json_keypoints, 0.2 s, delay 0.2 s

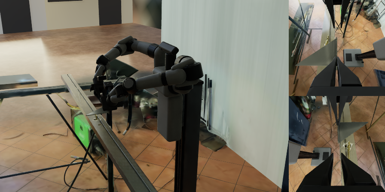R 413 -32 1165, -1 72 -70, 100 1 -1, 21. L 415 90 1162, 2 -71 -71, -100 -1 -2, 3. Base. Camera 828 1651 1817, -34 -88 -34, -93 36 0
{"right": {"points": [413.7, -117.9, 1248.7, 392.1, -32.1, 1165.1, 433.3, -31.8, 1164.8]}, "left": {"points": [413.6, 174.6, 1247.1, 404.0, 89.8, 1161.9, 426.9, 90.0, 1162.3]}, "base": [0.0, 0.0, 0.000]}

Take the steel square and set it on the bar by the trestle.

{"right": {"points": [421.3, -112.4, 1253.2, 394.0, -32.3, 1164.3, 445.6, -32.2, 1163.4]}, "left": {"points": [414.0, 234.5, 1247.3, 406.2, 149.7, 1162.1, 426.2, 149.9, 1162.4]}}
